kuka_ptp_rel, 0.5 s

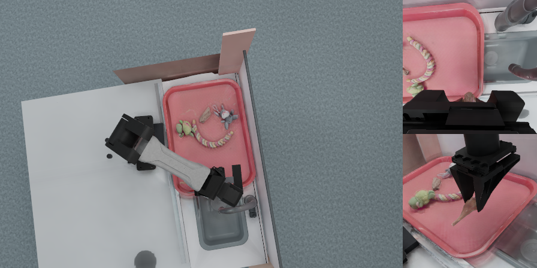R joints -35 91 62 -61 0 -35, 178 -152 92, 0 0 -100, 0 -100 0, 30. Camera 203 -109 1168, 0 11 -99, 100 -8 0

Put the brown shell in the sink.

PTP_REL {A1 -17.87, A2 15.31, A3 15.44, A4 1.10, A5 0.07, A6 28.83}
GRIP(0.0)
